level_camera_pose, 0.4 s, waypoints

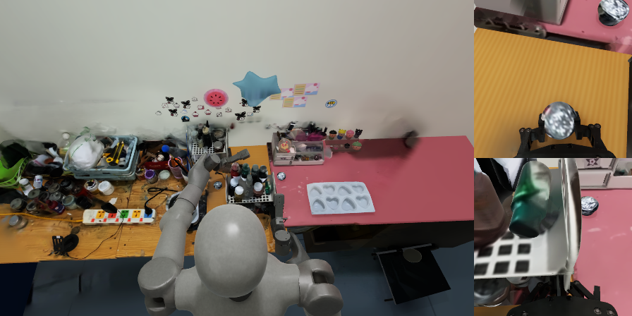R 138 1113 481, -5 50 87, 100 0 5, 3. L 15 1167 689, 66 71 23, 33 0 -95, 36. Camera 1191, -2 83 56, 100 3 0
R534778370495550587600500505003 L504792422566571523533500405036

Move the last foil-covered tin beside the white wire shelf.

R534778370496550586600500505000 L498784421566571523533500406031
